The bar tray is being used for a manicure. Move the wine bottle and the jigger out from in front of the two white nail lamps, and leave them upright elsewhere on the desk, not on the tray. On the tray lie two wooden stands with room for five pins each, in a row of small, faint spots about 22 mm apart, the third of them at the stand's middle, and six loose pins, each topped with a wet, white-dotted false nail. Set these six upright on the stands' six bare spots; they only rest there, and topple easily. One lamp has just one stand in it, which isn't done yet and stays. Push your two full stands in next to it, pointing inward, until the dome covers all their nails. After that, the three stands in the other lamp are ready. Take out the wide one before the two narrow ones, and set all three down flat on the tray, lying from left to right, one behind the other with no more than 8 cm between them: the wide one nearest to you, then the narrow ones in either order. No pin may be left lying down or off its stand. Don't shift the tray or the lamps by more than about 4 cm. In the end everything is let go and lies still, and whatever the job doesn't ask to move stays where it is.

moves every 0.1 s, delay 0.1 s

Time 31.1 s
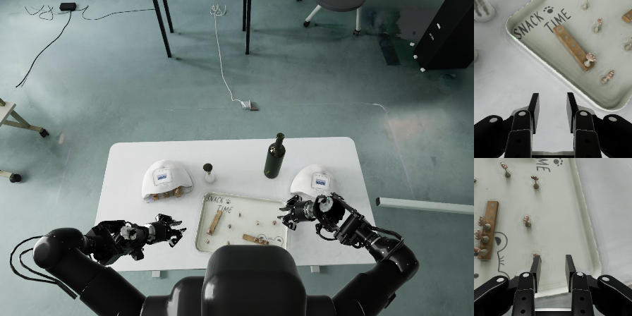C562 R543793336449584516526497597030e608712280 L445791324553576537444499583031e389685282

R496514489497494496500e491489516
R499503500500497497500
R498498503
R499499502
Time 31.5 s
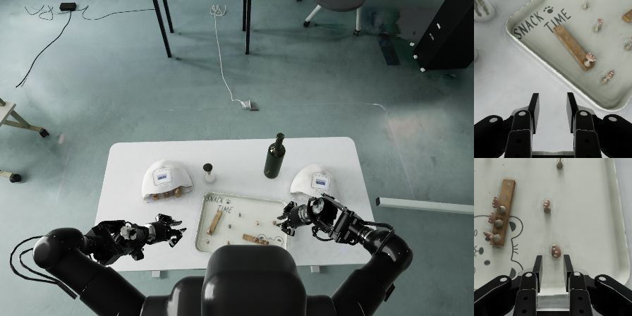C562 R542798331453588509518500598026e605710284 L445791324553576537444499583031e389685282

hold
hold
R498503501
R497507502
R494513502
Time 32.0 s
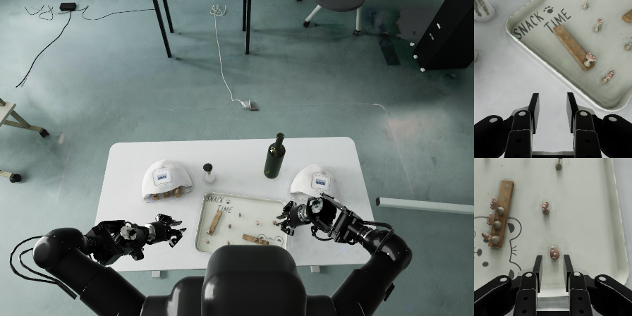C562 R541799332453588509518499598026e604711285 L445791324553576537444499583031e389685282

R492517501e489503510
R491517500e488502511
R491514504
R492510504
